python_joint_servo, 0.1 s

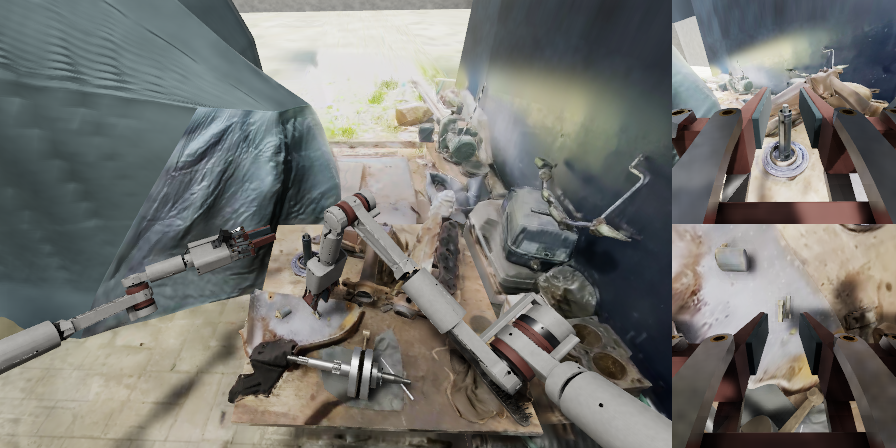R joints 153 -105 -127 -54 29 99 -1, 600 52 79, 17 15 -98, 68 -73 1, 29. L joints -116 -55 144 -74 15 -34 -53, 738 189 185, 50 -86 -3, -86 -50 -2, 26. Torso joints 274. Base. Camera 111 -1 745, 76 1 -64, 0 -100 -2
right.servo_j([2.670, -1.827, -2.225, -0.946, 0.504, 1.730, -0.013])
right.gripper.move(0.029)
left.servo_j([-2.028, -0.961, 2.515, -1.293, 0.268, -0.588, -0.929])
left.gripper.move(0.026)
torso.move(0.274)
base.move(0.000, 0.000, 0.000)

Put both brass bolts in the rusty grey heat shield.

right.servo_j([2.674, -1.826, -2.221, -0.960, 0.506, 1.745, -0.010])
right.gripper.move(0.030)
left.gripper.move(0.028)
base.move(0.000, 0.000, -0.001)
